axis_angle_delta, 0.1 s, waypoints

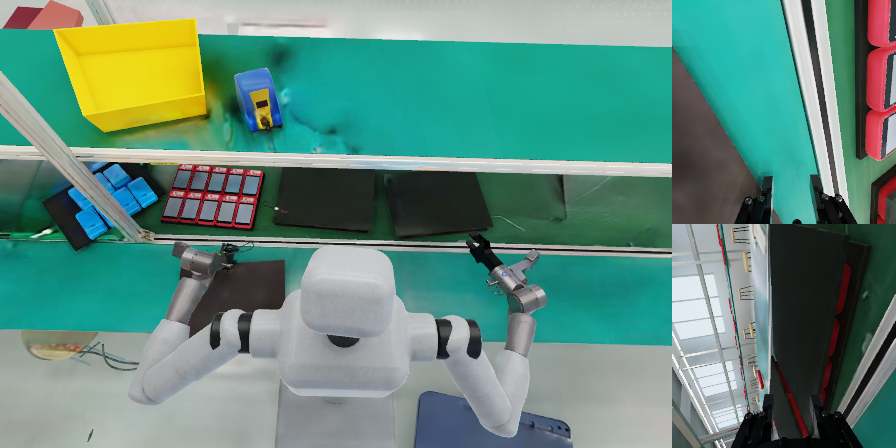R 385 -421 111, 87 39 -30, -31 -4 -95, 33. L 344 363 22, 50 -12 -86, 84 -20 51, 34. Camera -185 22 1263, 47 0 -88, 3 -100 1

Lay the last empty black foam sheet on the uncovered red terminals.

right position: 0.0 0.0 0.0; rotation: -0.89 0.42 0.19 0.2; gripper: 3.5
left position: -2.1 -0.2 -0.2; rotation: -0.08 -0.10 -0.99 6.7; gripper: 3.5
